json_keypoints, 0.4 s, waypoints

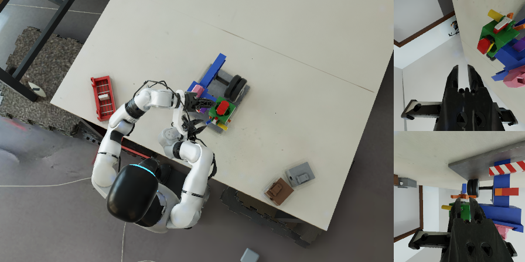R 338 -53 110, 68 -47 -56, 58 81 2, 20. L 374 -67 279, 43 -80 -41, 19 52 -83, 20. Camera 27 -169 1398, 21 9 -97, 41 -91 0
{"right": {"points": [256.3, 2.9, 177.9, 326.3, -69.7, 109.9, 349.5, -37.3, 110.9]}, "left": {"points": [322.3, 29.0, 328.8, 377.6, -57.0, 262.9, 370.2, -77.9, 296.0]}}

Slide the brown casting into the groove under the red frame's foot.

{"right": {"points": [259.5, -26.4, 160.5, 279.4, -106.6, 59.2, 345.1, -26.2, 61.7]}, "left": {"points": [322.3, 28.9, 328.9, 377.6, -56.9, 262.7, 370.2, -78.1, 296.2]}}
